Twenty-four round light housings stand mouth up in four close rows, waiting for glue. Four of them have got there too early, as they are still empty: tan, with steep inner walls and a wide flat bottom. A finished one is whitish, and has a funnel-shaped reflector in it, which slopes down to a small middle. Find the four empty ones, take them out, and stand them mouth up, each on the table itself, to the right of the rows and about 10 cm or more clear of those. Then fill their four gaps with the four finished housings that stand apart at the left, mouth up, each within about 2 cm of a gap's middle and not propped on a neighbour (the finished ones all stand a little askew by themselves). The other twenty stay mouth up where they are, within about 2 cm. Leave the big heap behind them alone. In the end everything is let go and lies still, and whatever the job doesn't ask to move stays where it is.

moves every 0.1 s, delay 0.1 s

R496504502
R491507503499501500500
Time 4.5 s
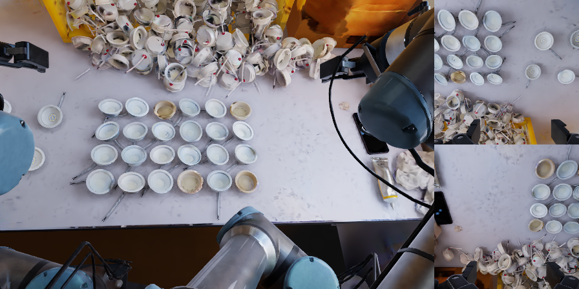C563 R577615346497589545400499495087 L423613340495588546400498494088

R479518508498503501500
R467528512497505501500
R451542519495508502500
R438552524494511502500
R428561527492514503500
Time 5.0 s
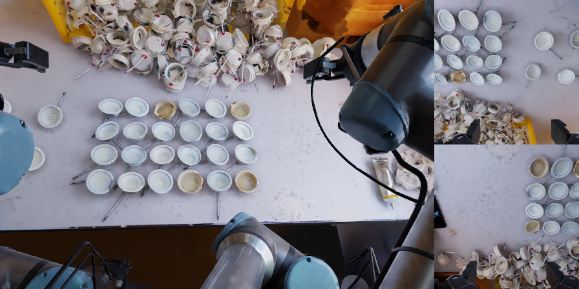C563 R569621348498590543400498499087 L423613340495588546400498494088

R422566529491517503500
R418569530489519504500
R416570530488520504500
R415571530488522504500
R414571530487522504500
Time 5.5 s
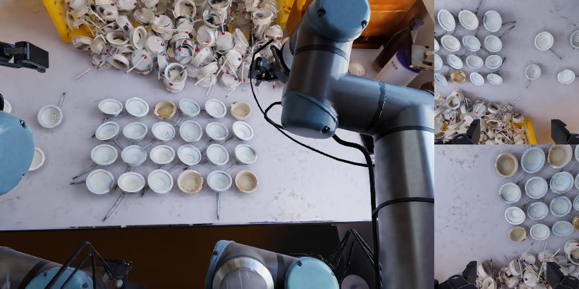C563 R547640357501594533402495517087 L423613340495588546400498494088

R414571530487523504500
R414571531487523504500
R414571531487523504500
R414571531487523504500
R414571531487522504500
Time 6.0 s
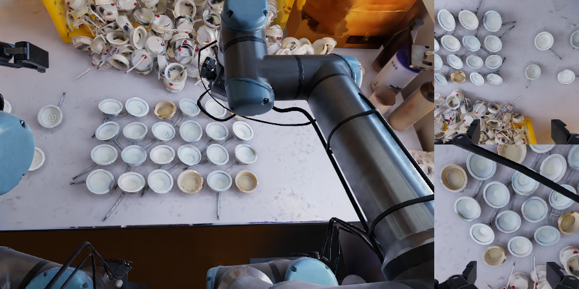C563 R524659366503598521408495538087 L423613340495588546400498494088

R414572531488522504500
R415571531489520503500
R415571530489519503500
R422565528491515503500
R429559525492513503500
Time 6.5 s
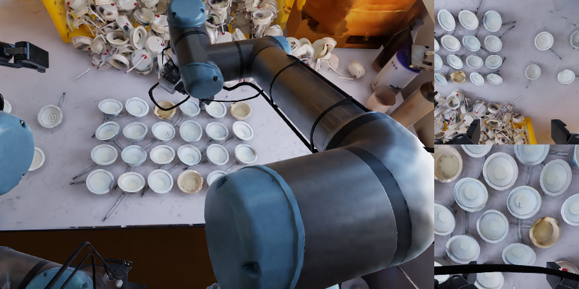C563 R496682376502600506420498560087 L423613340495588546400498494088

R445547519495509502500
R458536515496507501500
R473523510498504501500
R484514506
R491507503
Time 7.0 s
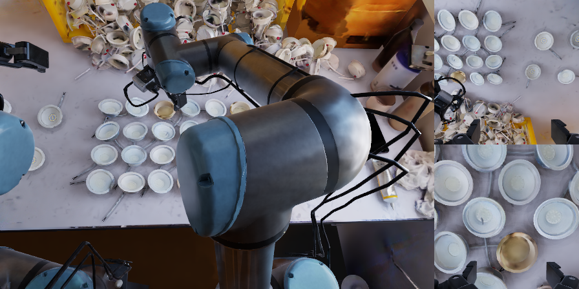C563 R480696381500600500426500567087 L423613340495588546400498494088

R495503502
R497502501
R498501501
hold
hold
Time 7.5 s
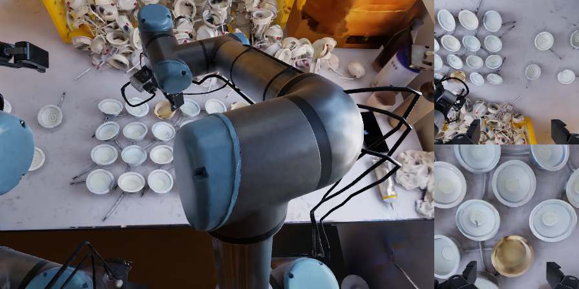C563 R479697382500600500427500568087 L423613340495588546400498494088

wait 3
R501505501
R500511502
R500526503
R500540504
R500545503
R500546502
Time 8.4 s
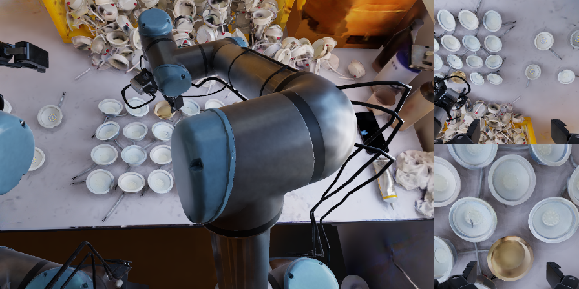C563 R478701383500600500427499568087 L423613340495588546400498494088

R501538501
R501530500
R501520499
R501512499
R501505499500500499460
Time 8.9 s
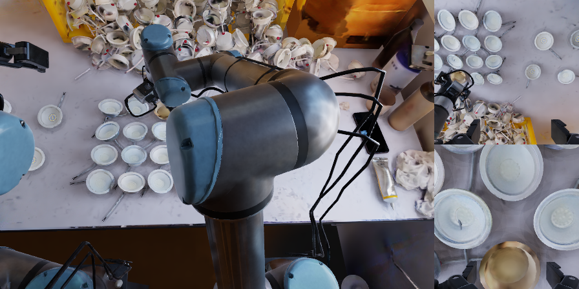C563 R478712383500600500427499568087 L423613340495588546400498494088

R501501499500500499460
R501499499500500500460
hold
R501499499500500500460
R501498499500500500460
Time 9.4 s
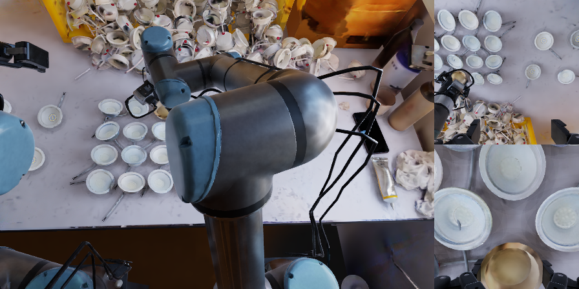C563 R478713383500600500427500568072 L423613340495588546400498494088

R500498499500500500460
R501498499500500500460
R500498500
hold
R500493501
R500488501
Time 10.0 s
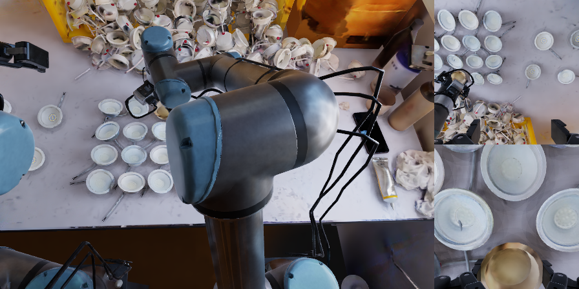C563 R478713383500600500426500568072 L423613340495588546400498494088

R500470501
R500454501
R513446502
R526442503
R552454504
